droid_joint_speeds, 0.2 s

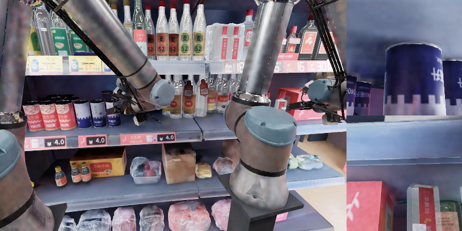R joints -14 -84 141 -140 -26 -97, 280 -726 -207, 89 -17 -42, 19 98 0, 87. L joints 26 -72 123 -101 -24 -132, 508 115 -218, 71 63 -30, -66 75 0, 71. Camera -330 35 30, 91 -24 -33, -25 -97 0

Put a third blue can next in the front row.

[0.00, 0.00, 0.00, 0.00, 0.00, 0.00, 0.00, -0.35, 0.00, -0.17, 0.65, -0.27, -0.51, 0.00]
